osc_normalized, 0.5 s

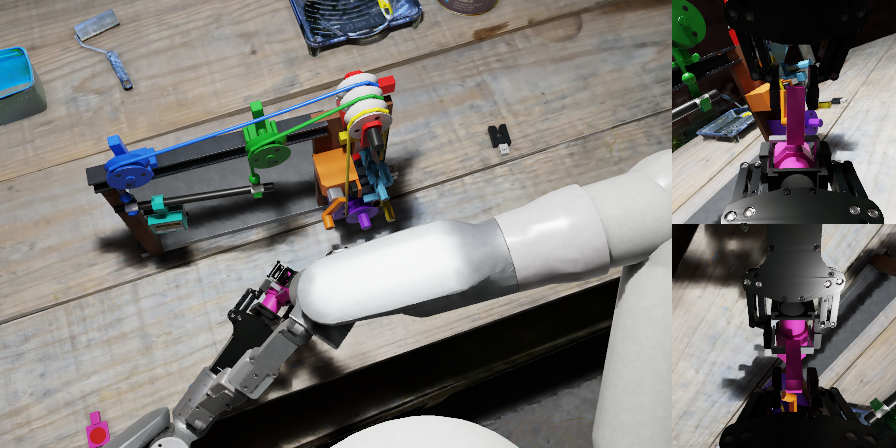R 379 12 238, 38 13 -92, 71 59 38, 23. L 386 37 184, 59 -79 14, -71 -60 -37, 44. Camera 119 34 1067, 37 -12 -92, -31 -95 0

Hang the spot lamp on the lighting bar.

[-0.055, -0.018, 0.130, 0.000, 0.000, 0.000, 0.31, 0.001, -0.001, -0.001, 0.000, 0.000, 0.000, 1.00]
